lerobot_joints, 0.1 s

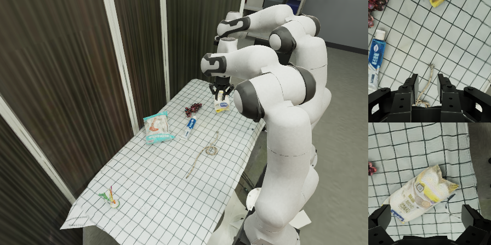R joints -12 23 -22 -99 18 114 -76, 552 -551 229, 0 17 -99, -19 -97 -16, 85. L joints -18 20 -32 -104 11 120 -37, 428 -215 242, -1 0 -100, -89 -46 1, 25. Camera 112 704 989, 36 -61 -70, -86 -51 0
{"right_j1.pos": -12.4, "right_j2.pos": 22.7, "right_j3.pos": -21.8, "right_j4.pos": -98.9, "right_j5.pos": 17.9, "right_j6.pos": 113.6, "right_j7.pos": -75.6, "right_grip.pos": 100, "left_j1.pos": -18.2, "left_j2.pos": 19.8, "left_j3.pos": -32.2, "left_j4.pos": -103.8, "left_j5.pos": 11.4, "left_j6.pos": 120.2, "left_j7.pos": -36.9, "left_grip.pos": 29}

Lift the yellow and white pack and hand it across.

{"right_j1.pos": -16.1, "right_j2.pos": 26.8, "right_j3.pos": -20.1, "right_j4.pos": -94.3, "right_j5.pos": 22.0, "right_j6.pos": 108.7, "right_j7.pos": -81.4, "right_grip.pos": 100, "left_j1.pos": -22.1, "left_j2.pos": 25.3, "left_j3.pos": -31.1, "left_j4.pos": -97.6, "left_j5.pos": 14.0, "left_j6.pos": 119.0, "left_j7.pos": -41.8, "left_grip.pos": 29}
